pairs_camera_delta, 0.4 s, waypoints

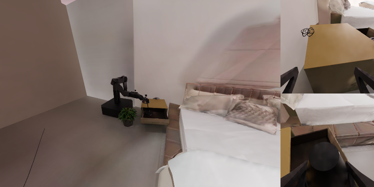R 130 151 1400, 80 56 -22, -45 31 -84, 64. L -44 37 1881, 94 29 -18, -28 33 -90, 98. Camera 1139, 0 -94 -34

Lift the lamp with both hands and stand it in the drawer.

R: position x=-1 y=+38 z=+66 rotation rx=-0.2 ry=-1.9 rz=-0.7 grip=-42 | L: position x=+1 y=-3 z=+0 rotation rx=-0.6 ry=+0.0 rz=-0.5 grip=+2
